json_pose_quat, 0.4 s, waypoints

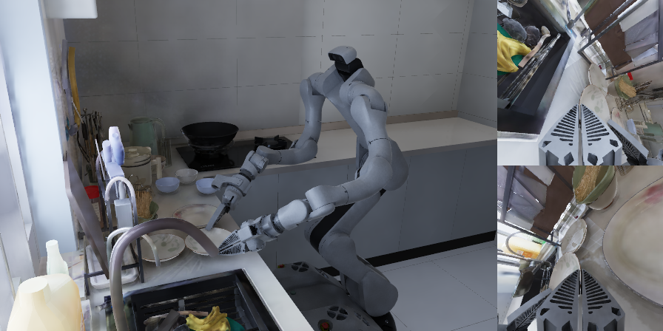R 625 164 57, 71 45 -55, -15 -67 -73, 3. L 626 337 55, 63 -51 -59, 16 -66 74, 3. Base. Camera 957 1592 837, -30 -89 -34, -95 32 0
{"right": {"position": [0.625, 0.164, 0.057], "rotation": [0.345, -0.853, 0.219, -0.325], "gripper": 0.003}, "left": {"position": [0.626, 0.337, 0.055], "rotation": [0.359, 0.867, 0.206, 0.278], "gripper": 0.003}, "base": [0.000, 0.000, 0.000]}

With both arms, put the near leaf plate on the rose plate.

{"right": {"position": [0.626, 0.112, 0.096], "rotation": [0.349, -0.851, 0.221, -0.324], "gripper": 0.000}, "left": {"position": [0.626, 0.285, 0.094], "rotation": [0.358, 0.866, 0.204, 0.282], "gripper": 0.000}, "base": [0.000, 0.000, 0.002]}
